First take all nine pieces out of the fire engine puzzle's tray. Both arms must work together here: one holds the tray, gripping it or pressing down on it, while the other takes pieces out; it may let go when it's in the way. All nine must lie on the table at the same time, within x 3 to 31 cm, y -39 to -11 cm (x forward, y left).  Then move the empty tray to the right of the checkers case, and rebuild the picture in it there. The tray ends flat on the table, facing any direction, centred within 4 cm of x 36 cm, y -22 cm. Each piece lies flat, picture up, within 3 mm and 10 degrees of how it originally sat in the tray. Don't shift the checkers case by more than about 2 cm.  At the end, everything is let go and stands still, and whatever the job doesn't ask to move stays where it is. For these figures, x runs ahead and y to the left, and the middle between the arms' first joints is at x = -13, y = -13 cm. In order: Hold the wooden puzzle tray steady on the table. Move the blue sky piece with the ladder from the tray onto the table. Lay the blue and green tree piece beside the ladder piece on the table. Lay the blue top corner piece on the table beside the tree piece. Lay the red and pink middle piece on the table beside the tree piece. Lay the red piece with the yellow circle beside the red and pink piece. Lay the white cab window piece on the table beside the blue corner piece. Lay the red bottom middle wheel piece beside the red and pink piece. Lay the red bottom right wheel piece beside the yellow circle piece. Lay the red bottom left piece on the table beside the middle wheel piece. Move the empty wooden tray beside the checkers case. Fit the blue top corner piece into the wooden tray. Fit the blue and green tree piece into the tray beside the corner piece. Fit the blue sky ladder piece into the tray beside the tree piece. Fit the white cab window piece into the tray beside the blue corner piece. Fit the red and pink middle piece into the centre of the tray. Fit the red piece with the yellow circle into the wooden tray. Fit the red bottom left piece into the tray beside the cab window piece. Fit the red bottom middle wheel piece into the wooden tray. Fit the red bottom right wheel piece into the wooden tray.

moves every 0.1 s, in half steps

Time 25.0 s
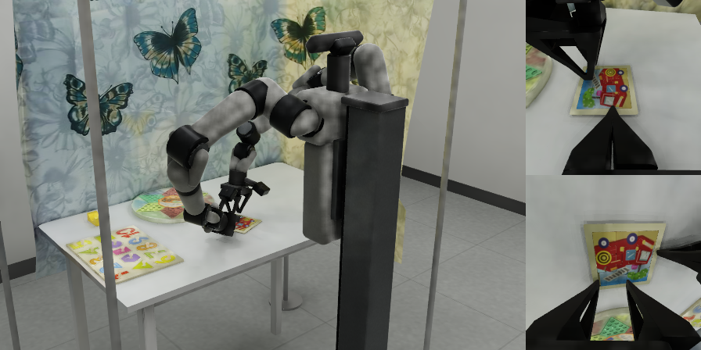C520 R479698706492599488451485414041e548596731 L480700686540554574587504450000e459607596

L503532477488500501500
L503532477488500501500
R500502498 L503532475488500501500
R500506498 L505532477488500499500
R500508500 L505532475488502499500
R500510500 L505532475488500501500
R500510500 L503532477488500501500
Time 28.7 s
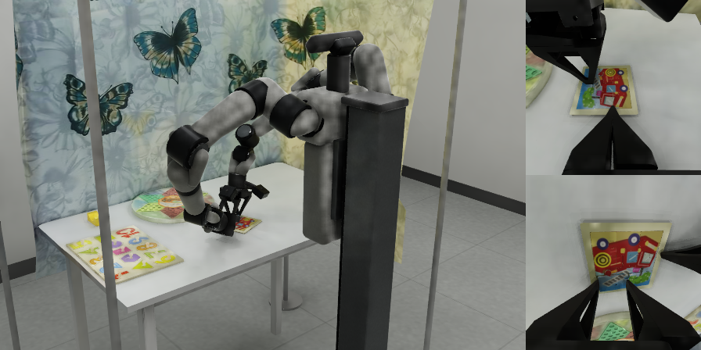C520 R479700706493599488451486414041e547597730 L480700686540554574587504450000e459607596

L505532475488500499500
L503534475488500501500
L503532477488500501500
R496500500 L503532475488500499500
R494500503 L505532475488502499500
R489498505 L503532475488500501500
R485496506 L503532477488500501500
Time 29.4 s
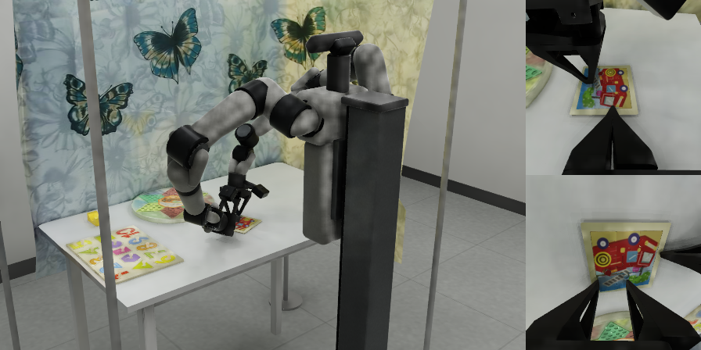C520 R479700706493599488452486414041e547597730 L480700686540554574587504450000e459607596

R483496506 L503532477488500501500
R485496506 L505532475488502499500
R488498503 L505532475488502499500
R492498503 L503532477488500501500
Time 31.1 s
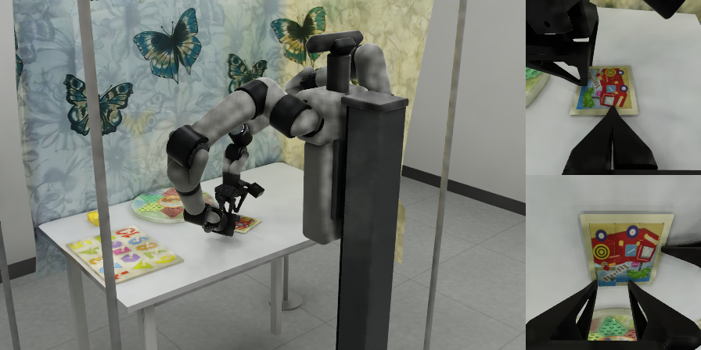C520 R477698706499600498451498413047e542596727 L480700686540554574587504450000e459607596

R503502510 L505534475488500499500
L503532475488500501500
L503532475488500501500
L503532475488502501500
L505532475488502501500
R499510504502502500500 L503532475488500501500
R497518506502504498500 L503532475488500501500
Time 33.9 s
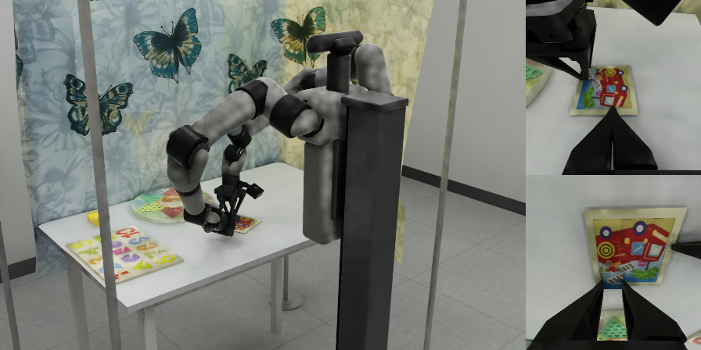C520 R477700708501600501450501414028e542596727 L480700686540553574587504450000e459607596

L505534475488502499500
R513494508500512502500 L505534475488502499500
R524488517500522502500 L503532475488500501500
R549494534500526500500 L503532475488500501500
R562502547500528498500 L503532475488500501500
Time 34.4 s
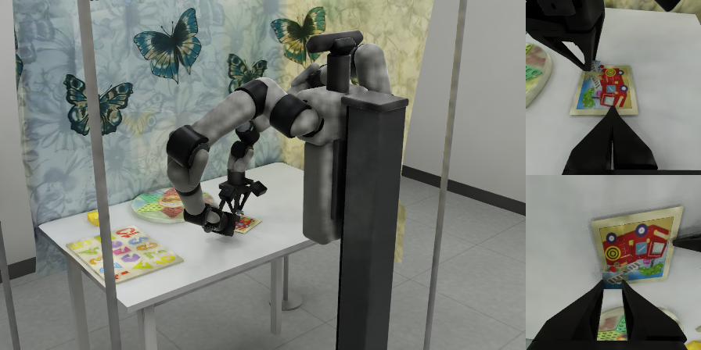C520 R480697710499600500439500420028e547594730 L480700686540553574587504450000e459607596

R560506543500524498500 L505532475488502499500
R555504542500524500500 L505532475488502499500
R555504534500526502500 L503532475488500501500
R555506534500524500500 L503532475488500501500
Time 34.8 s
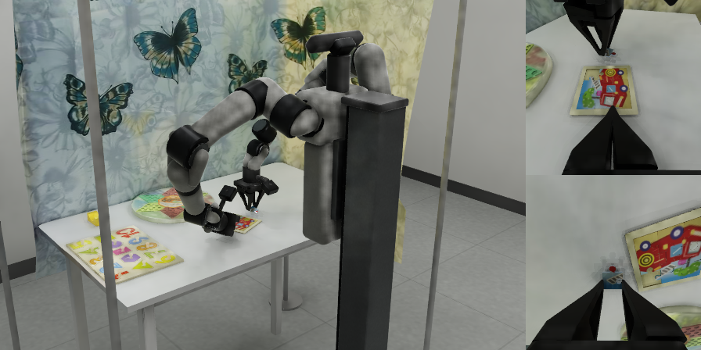C520 R494699719500600501425501434027e558590734 L480700686540553574587504450000e459607596

R533504522500514500500 L503532475488500501500
R522506515498512502500 L505532475488502499500
R522508511498514502500 L503532475488502501500
R530512512498514500500 L503532475488500501500
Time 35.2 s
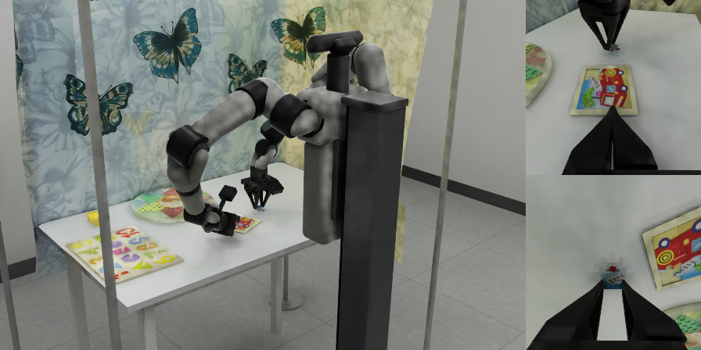C520 R499699723499600501418500442027e563589736 L480700686540553574587504450000e459607596

R526512513500512500500 L503532475488500501500
R517508506498508500500 L503532475488500501500
R508510499498512500500 L505532475488502499500
R504514500498516500500 L505532475488502499500
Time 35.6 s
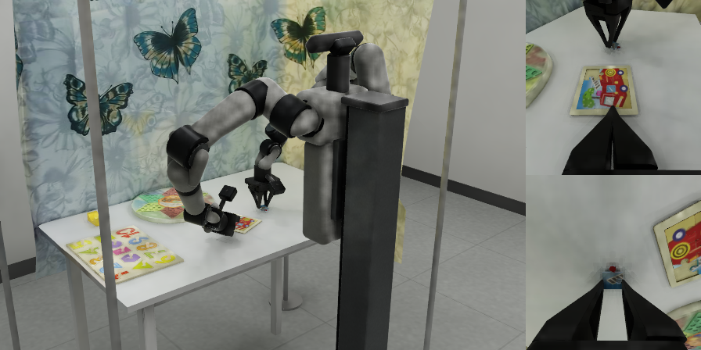C520 R501700726499600501414500449027e565589736 L480700686540553574587504450000e459607596

R505514495498510500500 L503532475488500501500
R505508493498502500514 L503532475488500501500
R503504496498500500514 L503532475488500501500
R503504496500500500510 L503532475488500499500
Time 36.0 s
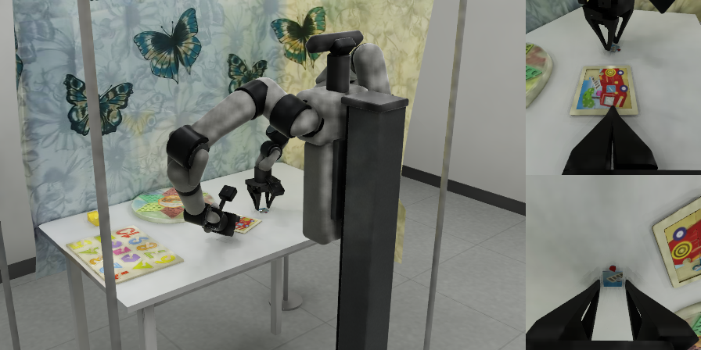C520 R501701725499600501412499452040e566590736 L480700686540553574587504450000e459607596

R504504498 L505532475488500499500
R504504498 L503534475488500501500
R502504500 L503532475488500501500
R502504500 L503532475488502501500
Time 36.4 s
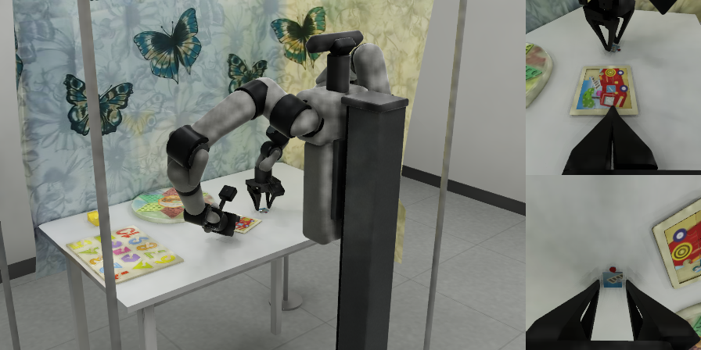C520 R501701725499600501412499452040e566590736 L480700686540553574587503450000e459607596

R502494500 L505532475488502499500
R500482500 L503532475488500501500
R500486500 L503532475488500501500
R498490502 L503532475488500501500
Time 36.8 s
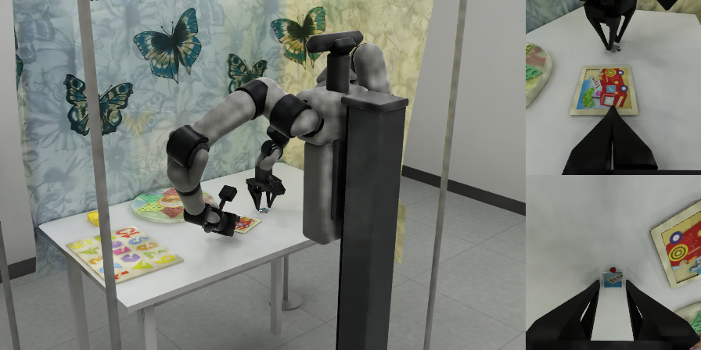C520 R502700724499600500412499452040e566589736 L480700686540553574587503450000e459607596

R498496502 L505532475488502501500
L505532475488502499500
R498496500 L503532475488500501500
L503532475488500501500
L505532475488502501500
L503532475488502501500
L503532475488500501500
L503532477488500501500
R484494488500488500500 L505532475488502499500
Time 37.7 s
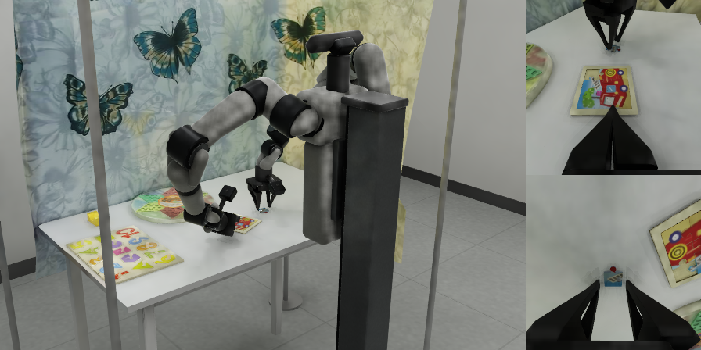C520 R502700724499600500413499451040e566589736 L480700686540553574587504450000e459607596

R471488473500478500500 L505532475488502499500
R450492458500470500460 L503532475488500501500
R436496455500470502460 L503532475488500501500
R438500455500472502475 L503532475488500501500
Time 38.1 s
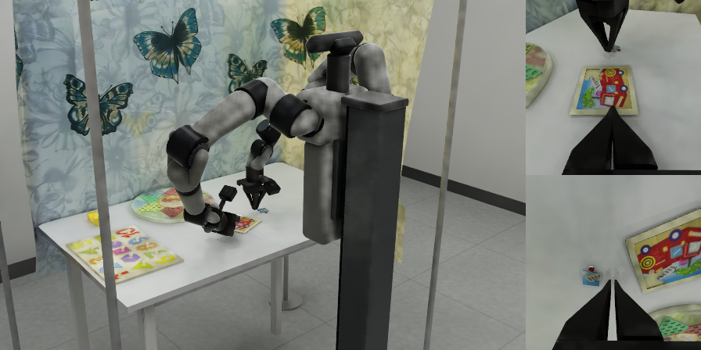C520 R493698717499600499423499437003e558590734 L480700686540553574587504450000e459607596

R442504451500472502495 L503532475488502499500
R443508447500472500500 L505532475488502499500
R441506447500474500500 L503532475488500501500
R439506445500470502500 L503532475488500501500
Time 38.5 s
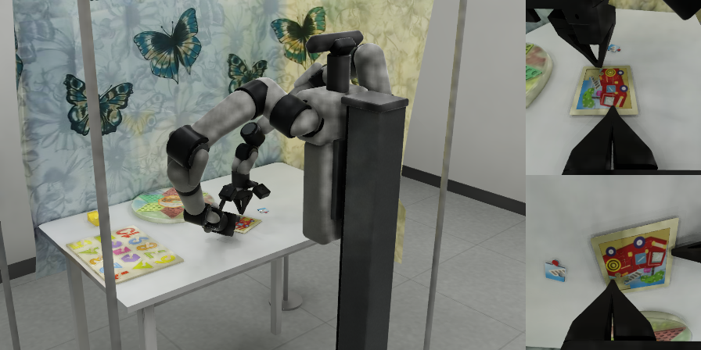C520 R483699707500600499436499423000e548594731 L480700686540553574587504450000e459607596

R441510445500468502500 L503534475488500501500
R461508462500480500500 L505532475488500499500
R477508479498484500500 L505532475488500501500
R489510493500482500500 L503532475488500501500
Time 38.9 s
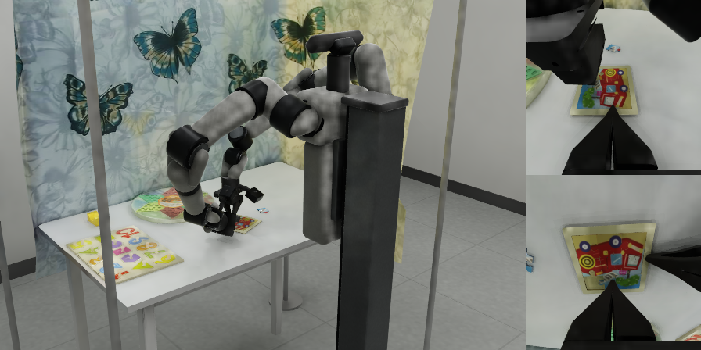C520 R477700701501600500448500414000e541597726 L480700686540553574587504450000e459607596

R490514499500488502500 L503532475488500499500
R491512491 L505532475488502499500
R500508500 L503532475488500501500
R505506509 L503532475488500501500
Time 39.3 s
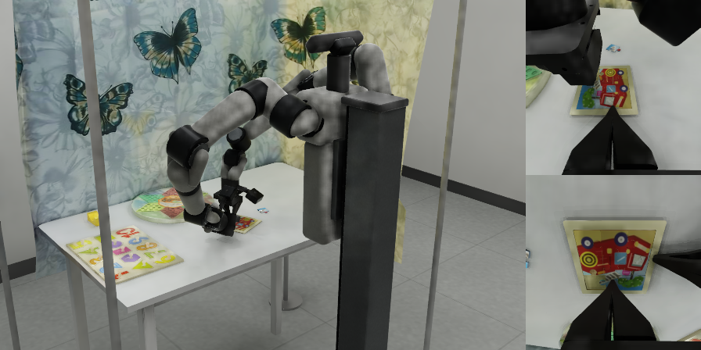C520 R476701702500600500452500413000e540598726 L480700686540553574587504450000e459607596

R508506517 L503532475488500501500
R511504523 L505534475488502499500
R516506532 L505532475488502499500
R519506536 L503532475488500501500
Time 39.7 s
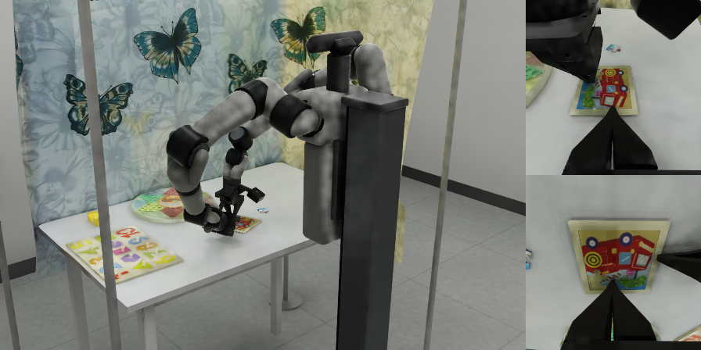C520 R477701703499600497452497412000e541598727 L480700686540553574587504450000e459607596

R516506528 L503532475488500501500
R513508521 L503532475488500501500
R502496498502500500540 L505532475488502499500
R494484481502500498540 L505534475488502499500
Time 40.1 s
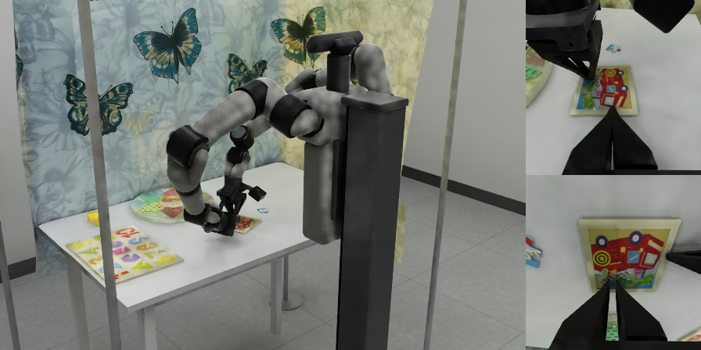C520 R478701706499600498452498413009e542597727 L480700686540553574587504450000e459607596

R496490484502500498532 L503532475488500501500
R493494491500500502512 L503532475488500501500
R493498495 L503532475488500501500
R496500497 L505534475488502499500
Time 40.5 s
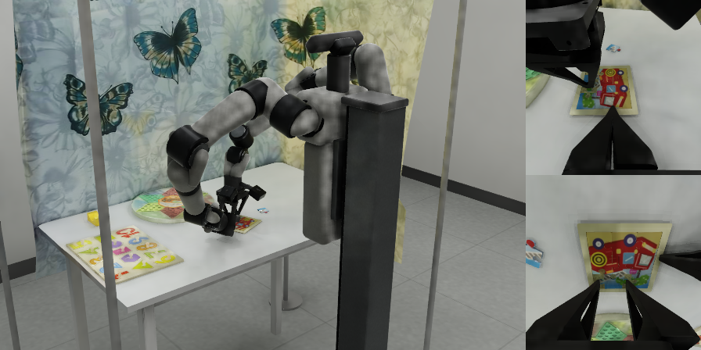C520 R478700704500600499451499413040e542596727 L480700686540553574587504450000e459607596

R496500499 L505532475488502499500
R496500499 L503532475488500501500
L503532475488500501500
L503532475488500501500
R498508500502498500500 L505532475488502499500
R496516499504496498500 L505532475488502499500
R498514498 L503532475488500501500
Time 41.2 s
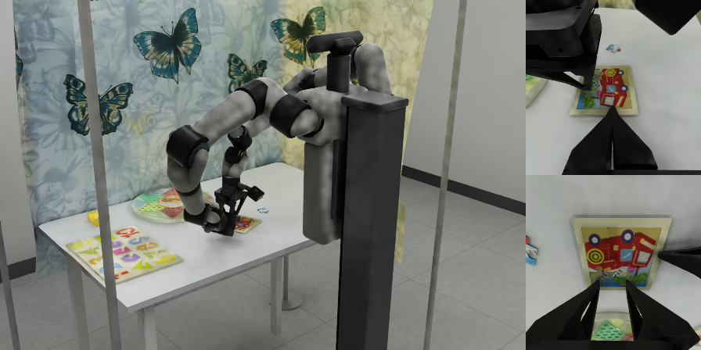C520 R476700704499600500452500413040e541597726 L480700686540553574587504450000e459607596

R504514500 L503532475488500501500
R506514501 L503532475488500501500
R506512501 L505532475488502499500
R508508499 L503532475488502499500
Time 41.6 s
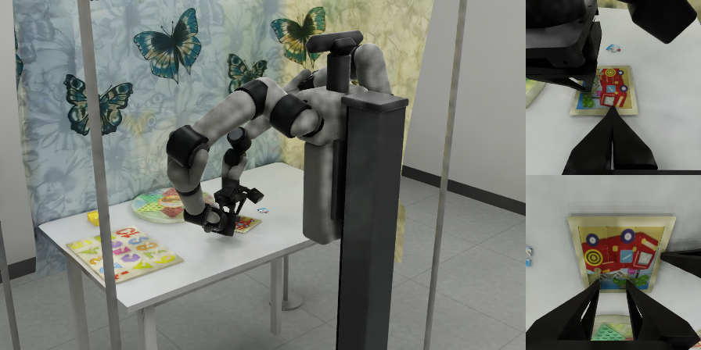C520 R476702704500600500452500413040e540598726 L480700686540553574587504450000e459607596

R506506499500498498482 L503532475488500501500
R506506499500498498482 L503532475488500501500
R506506501502500498490 L503532475488500501500
R506504501502500498495 L503532475488500501500
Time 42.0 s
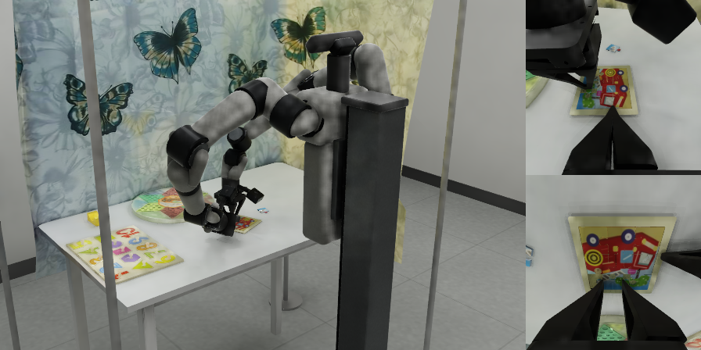C520 R476702704500600501452501412027e540598726 L480700686540553574587504450000e459607596

R506504499500500500495 L505532475488500499500
R506504499500500500495 L505532475488500499500
R506492501500500498505 L505534475488500501500
R504480501 L503532475488500501500
R504482501 L503532475488500501500
R500488504 L503532475488500501500
R500494504 L505532475488500499500
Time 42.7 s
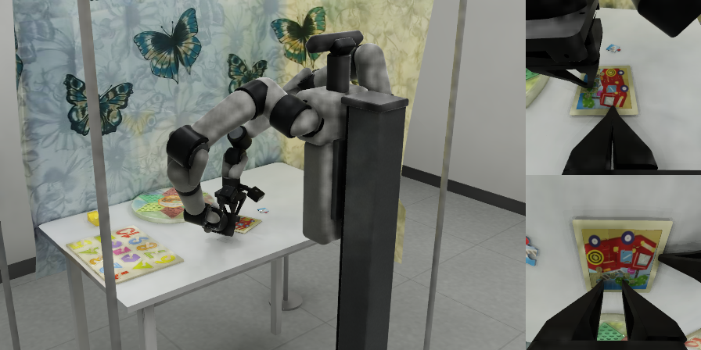C520 R477701704500600501452501412027e541597726 L480700686540553574587504450000e459607596

R500494502 L505532475488502499500
R500494502 L503532475488500501500
R500494502 L503532475488500501500
R498496502 L503532475488500501500
R498496500 L505534475488500499500
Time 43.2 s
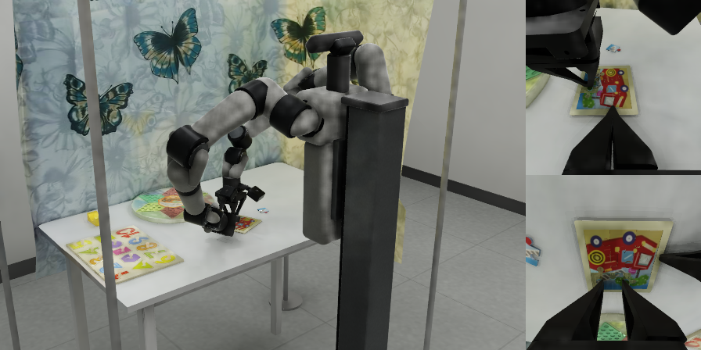C520 R477700704501600501452501412027e542596727 L480700686540553574587504450000e459607596

L505534475488502499500
R513492510500506502500 L503532475488500501500
R527488523500514502500 L503532475488500501500
R542494543500522502500 L503532475488500501500
R555502556502526500500 L503532475488502501500
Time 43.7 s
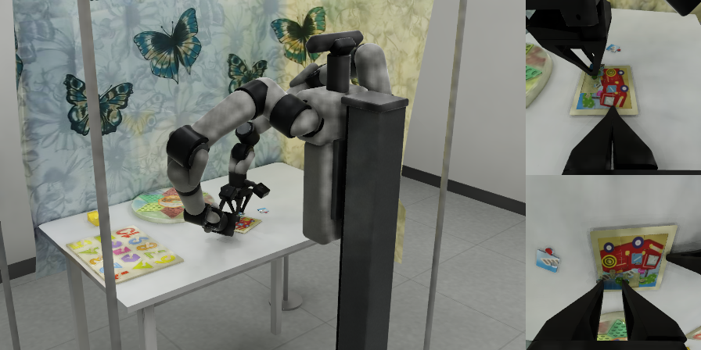C520 R484698708500600500444500417027e547593730 L480700686540553574587504450000e459607596

R559504553500526500500 L505534475488500499500
R554502550500526502500 L503532475488500501500
R552504548500528502500 L503532475488500501500
R554504546498526502500 L505532475488502499500
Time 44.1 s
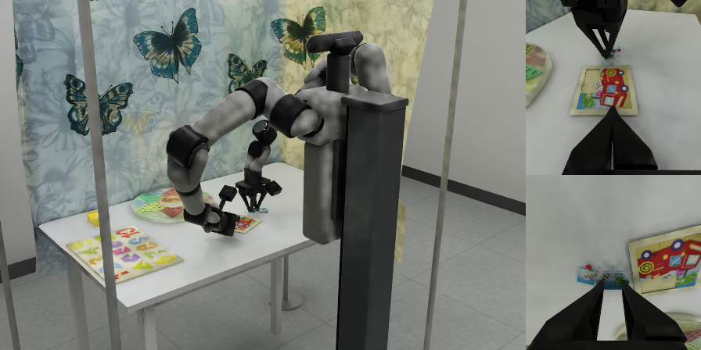C520 R495699718500600500430500429027e558590734 L480700686540553574587504450000e459607596

R554506548498526502500 L503532475488502501500
R552506548500526502500 L503532475488500501500
R547506541500522502500 L503532475488500501500
R532504528500516502500 L503532475488500501500
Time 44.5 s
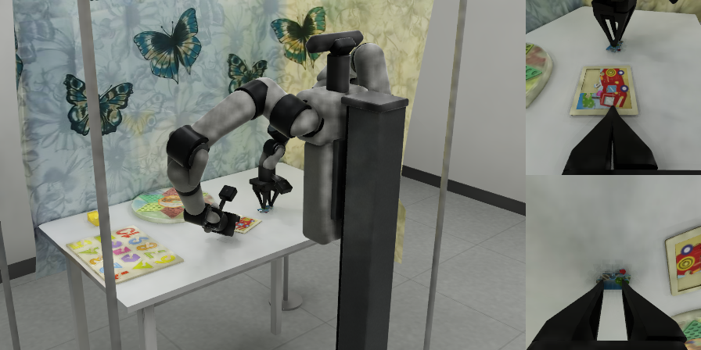C520 R505700726500600500420500440027e567588736 L480700686540553574587504450000e459607596

R523504521500514502500 L503532475488500501500
R518506518498512502500 L505532475488500499500
R520508518498510500500 L503534475488502501500
R518508516500508500500 L503532475488500501500
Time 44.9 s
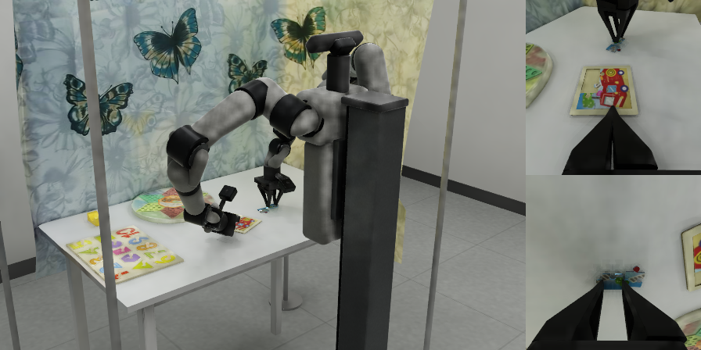C520 R509700729499600500416499446027e570587737 L480700686540553574587504450000e459607596

R516508512500508502500 L503532475488500501500
R514508512500508502500 L503532475488500499500
R511506509500506502500 L505532475488502499500
R504504503 L503532475488500501500
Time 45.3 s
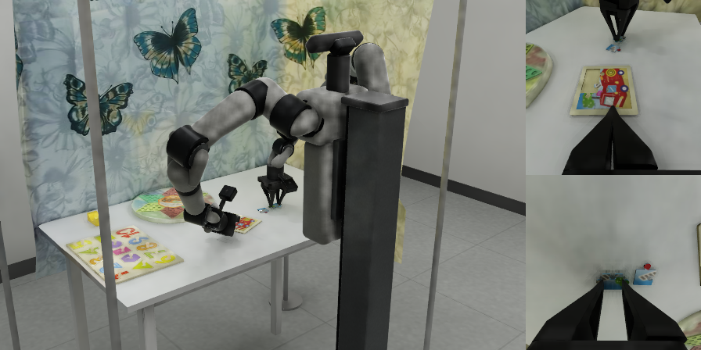C520 R511701732499600500414499449027e572587737 L480700686540553574587504450000e459607596

R504508501500504500500 L503532475488500501500
R502514502498506500500 L503532475488500501500
R502514502 L505532475488500499500
R500510500500504502514 L503532475488502501500
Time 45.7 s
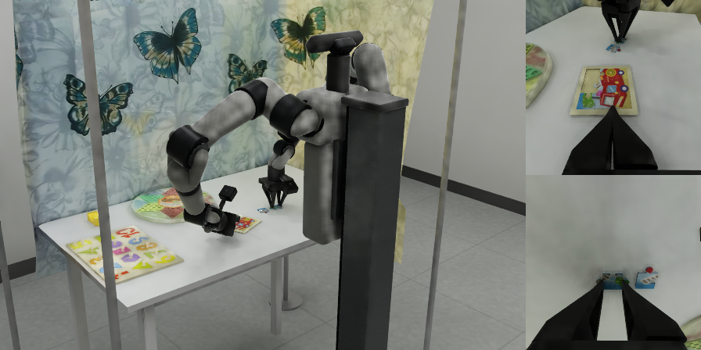C520 R512702732499600499413499451029e572587737 L480700686540553574587504450000e459607596

R499506504500502502514 L503532475488500501500
R499506504500502502510 L503532475488500501500
R500506502 L503532475488500501500
R502506502 L503532475488502501500
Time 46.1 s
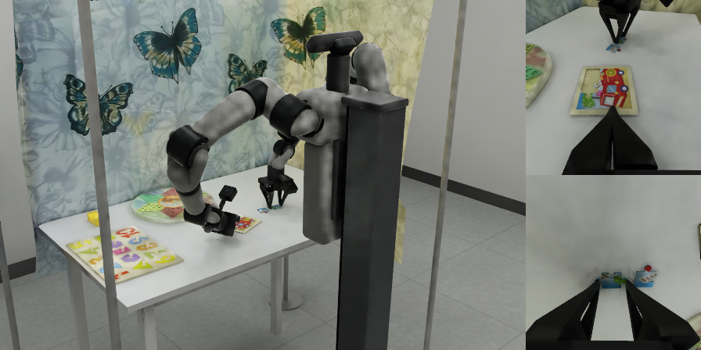C520 R511702732498600499413498451040e572587737 L480700686540553574587504450000e459607596

R502506502 L503532475488502501500
R502506502 L503532475488500501500
R502506502 L503532475488500501500
R502506502 L503532475488502499500
R502506502 L505532475488502499500
R502506502 L503532475488500501500
R502506502 L503532475488500501500
R502506502 L503532475488500501500
R502506502 L503532475488500501500
R502506502 L503532475488500501500
R502496502 L505532475488500499500
R502486502 L503532475488500501500
R489480489500494500500 L503532475488500501500
R473480475498488502500 L505534475488500499500
R454486455498480502460 L503534475488500501500
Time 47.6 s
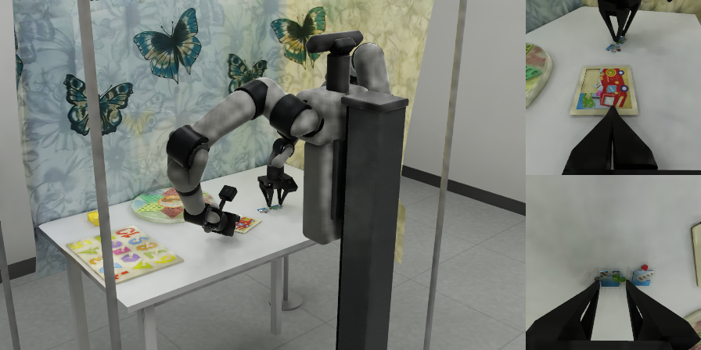C520 R510701730498600499414498449033e571587737 L480700686540553574587504450000e459607596

R439490443497476504460 L503532475488500501500
R439492445497476504475 L503532475488500501500
R442494451499478504495 L505532475488502501500
R446500454498478502500 L503532475488500501500
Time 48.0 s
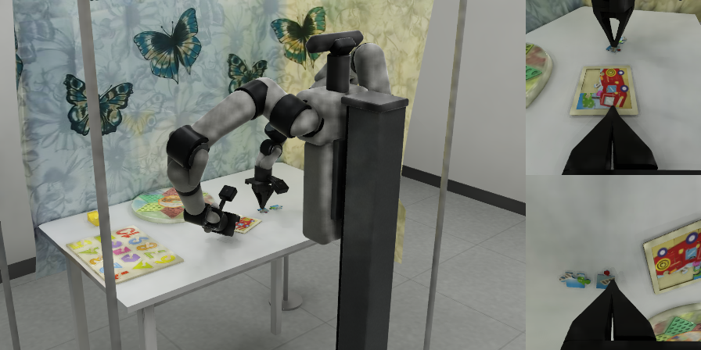C520 R499699720496600496423494437000e564588736 L480700686540553574587504450000e459607596

R446500452499478504500 L505532475488500499500
R444498451499478504500 L503534475488500499500
R444500451498476502500 L503532475488500501500
R444498453499478504500 L503532475488500501500
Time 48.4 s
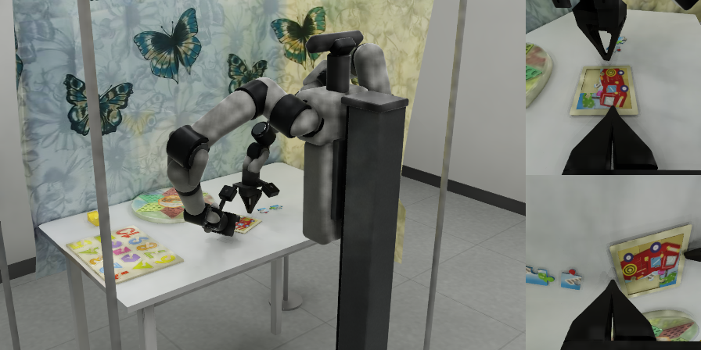C520 R489699710495600493433492427000e555592733 L480700686540553574587503450000e459607596

R443498449497478504500 L503532475488502501500
R443500449496478502500 L503532475488502501500
R444500453499480504500 L503532475488500501500
R445502446499478504500 L503532475488500501500
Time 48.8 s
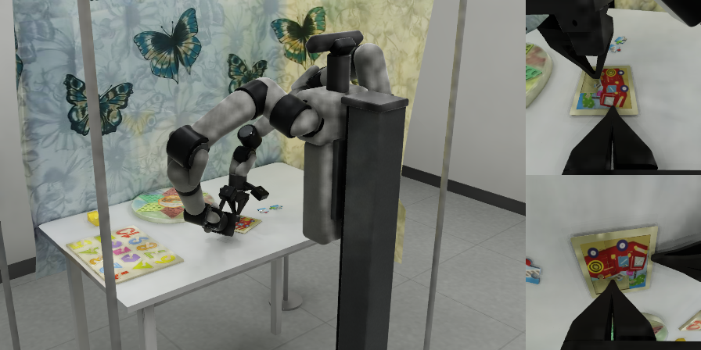C520 R480699703494599491442489419000e547596730 L480700686540553574587503450000e459607596

R445504446497478504500 L503534475488500501500
R457504461497484504500 L503532475488502501500
R477506475498490502500 L505532475488502501500
R491508489 L503532475488500501500
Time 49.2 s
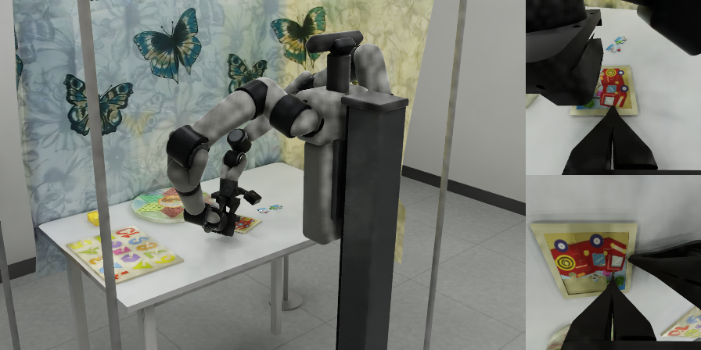C520 R473701696494599489451488414000e541599726 L480700686540553574587503450000e459607596

R494508497 L503532475488500501500
R499506506504498500500 L505532475488500499500
R506506515508500497500 L503534475488500501500
R509504523510500497500 L503532475488500501500
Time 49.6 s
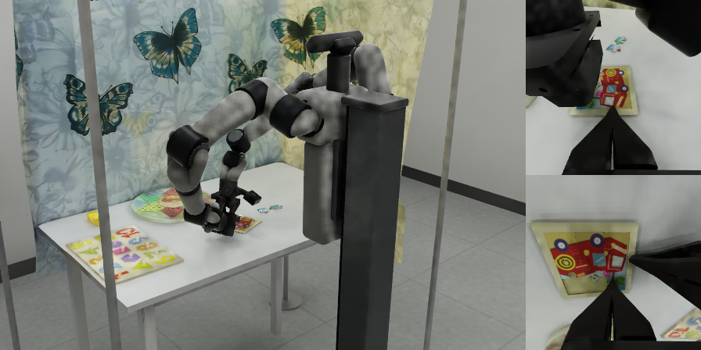C520 R473701696495599490452489413000e540600726 L480700686540553574587503450000e459607596

R514504531513500494500 L503532475488502501500
R521508536515500492500 L505532475488502501500
R523508538515500492500 L503532475488500501500
R516506528511500495500 L503532475488500501500
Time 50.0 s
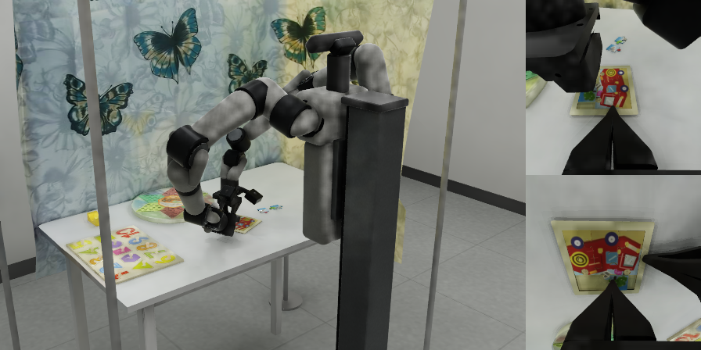C520 R475701700498600497452496412000e540598725 L480700686540553574587504450000e459607596

R513506523508500497500 L503532475488502501500
R502494502504502498540 L503532475488502501500
R494482487504502498540 L503532475488500501500
R493486489504500500532 L503532475488500501500
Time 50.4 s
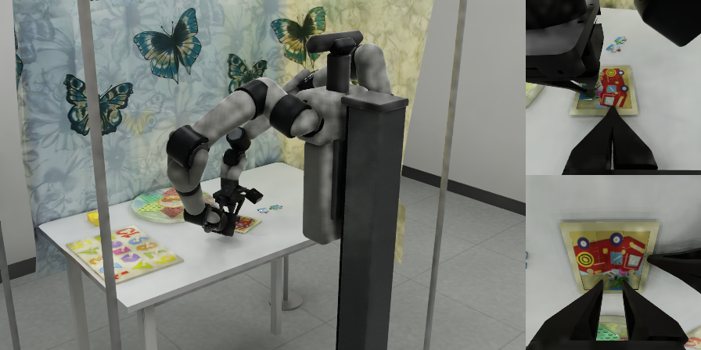C520 R476701700500600499451499413034e540598725 L480700686540553574587504450000e459607596

R493490489500498502512 L503532475488500501500
R493494495 L505532475488502501500
R493496495 L503532475488500501500
R494496497 L503532475488500501500
R494496497 L505532475488500499500
R496496497 L503532475488500501500
